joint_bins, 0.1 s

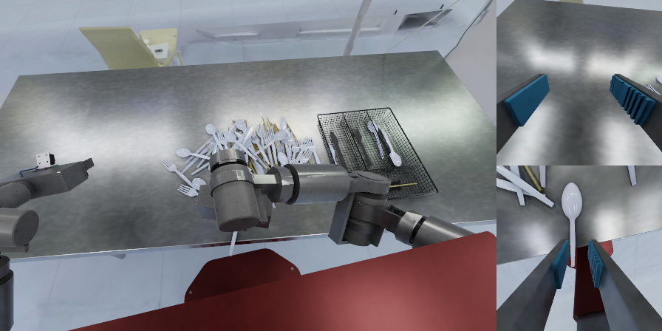R joints 146 -113 17 79 51 -111 -69, 234 -24 75, 1 -1 -100, -36 -93 0, 24. L joints -89 -87 111 -131 14 84 -19, 460 375 126, 73 1 -68, 2 -100 1, 74. Torso joints 188. Base. Head -11 60. Camera 60 -17 657, 50 -10 -86, -21 -98 -1

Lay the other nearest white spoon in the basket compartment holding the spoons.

127 128 126 126 127 131 128 84 128 128 128 128 128 128 128 255 128 128 128 128 128 128
